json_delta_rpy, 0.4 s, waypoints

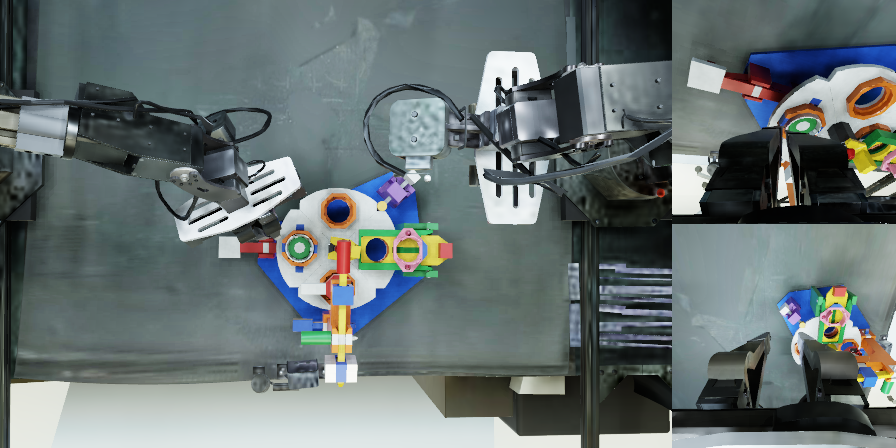R -33 -181 260, 0 6 -100, -100 2 0, 26. L -112 45 119, -33 -31 -89, 42 -89 16, 0. Camera -122 0 852, 3 -6 -100, 0 -100 6

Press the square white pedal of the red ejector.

{"right": {"position": {"x": -26.9, "y": 67.1, "z": 1.7}, "rotation": {"roll": 1.4, "pitch": 0.0, "yaw": 0.2}, "grip": 0.65}, "left": {"position": {"x": -13.4, "y": 59.6, "z": -27.6}, "rotation": {"roll": 0.2, "pitch": 3.9, "yaw": 5.1}}}
